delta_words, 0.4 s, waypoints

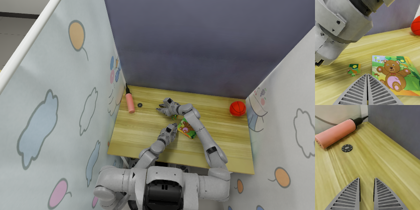R 38 1272 677, -55 71 44, 63 0 78, 32. L 153 1237 519, 44 54 72, 85 0 -52, 0. Camera 1292, 2 88 48, 100 -2 0

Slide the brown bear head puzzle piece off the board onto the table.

R right 1 down 1 tipaway 0 open 15 L right 0 tipaway 0
